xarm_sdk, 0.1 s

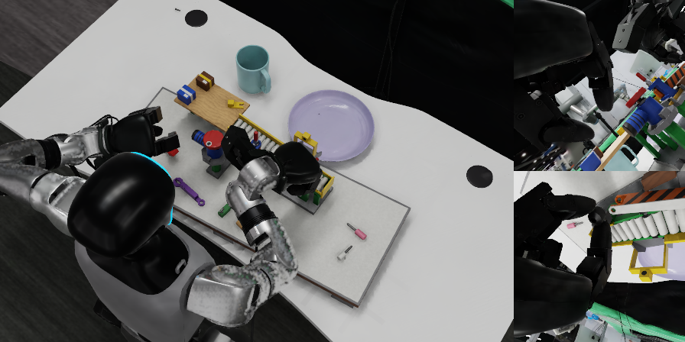R 333 -54 150, 3 5 -100, 99 -14 2, 15, tips -9 73 130, -7 98 128, -48 45 62. L 277 197 182, 86 0 -52, -14 96 -24, 25, tips 5 -73 130, 6 -102 130, -40 -46 63. Camera -286 -384 1383, 42 27 -86, 55 -84 0
right.set_servo_cartesian([333.1, -53.7, 150.0, 178.9, -2.8, 82.1])
right.set_gripper_position(124)
right.move_thumb(-8.6, 73.2, 129.6)
right.move_index(-6.6, 98.1, 127.5)
right.move_middle(-47.7, 45.3, 62.5)
left.set_servo_cartesian([277.0, 197.1, 182.1, -155.2, 55.2, -150.9])
left.set_gripper_position(211)
left.move_thumb(5.5, -72.7, 130.5)
left.move_index(6.4, -101.6, 129.8)
left.move_middle(-40.0, -46.1, 63.0)

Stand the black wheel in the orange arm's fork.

right.set_servo_cartesian([332.7, -54.0, 141.2, 179.7, -1.1, 82.0])
right.set_gripper_position(0)
right.move_thumb(-8.7, 72.6, 129.7)
right.move_index(-6.8, 98.8, 127.7)
left.set_servo_cartesian([276.9, 197.2, 182.2, -155.2, 55.3, -150.9])
left.set_gripper_position(189)
left.move_thumb(5.4, -72.0, 130.7)
left.move_index(6.3, -102.3, 130.0)
